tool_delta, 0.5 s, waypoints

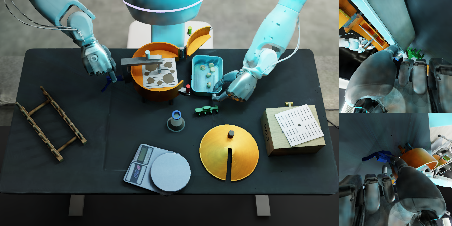R -207 1123 683, 21 98 6, -6 -5 100, 25, tips -46 -79 198, -43 -113 199, -24 -78 97, -3 -79 92, 16 -86 82. L 160 1182 634, -77 64 7, 2 13 -99, 0, tips -38 93 187, -39 100 187, -24 80 99, -4 81 93, 15 86 83. Camera 1223, 0 91 43, 100 0 0

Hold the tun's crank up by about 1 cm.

R437492402474465457507t499501500i499497501m500500500 L470528431497500498500l500500500
